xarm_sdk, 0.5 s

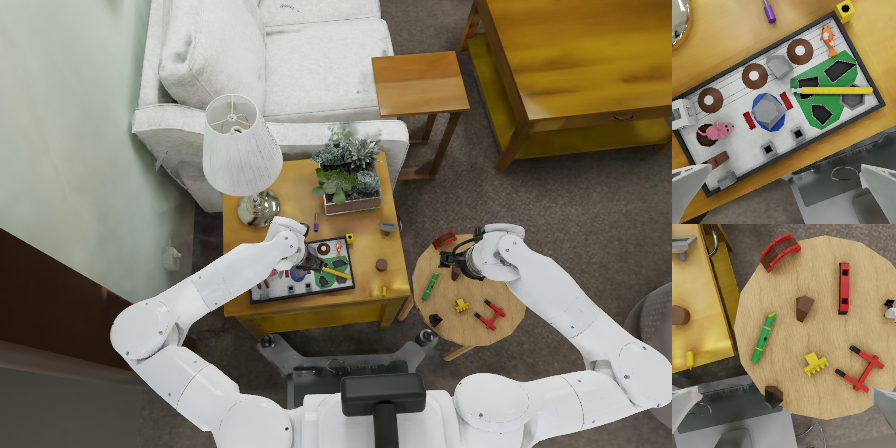R 350 -297 316, 20 -5 -98, -24 -97 0, 108. L 425 138 260, 20 -5 -98, -39 -92 -4, 89. Camera 17 59 1433, 40 -2 -92, -7 -100 -1
right.set_servo_cartesian([349.8, -296.9, 316.0, 179.9, -12.0, -14.1])
right.set_gripper_position(846)
left.set_servo_cartesian([424.8, 138.1, 260.3, -177.7, -11.9, -23.6])
left.set_gripper_position(700)

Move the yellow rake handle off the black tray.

right.set_servo_cartesian([349.9, -297.0, 316.1, 180.0, -12.1, -14.1])
left.set_servo_cartesian([437.8, 109.9, 199.1, -176.4, -8.1, -47.7])
left.set_gripper_position(434)
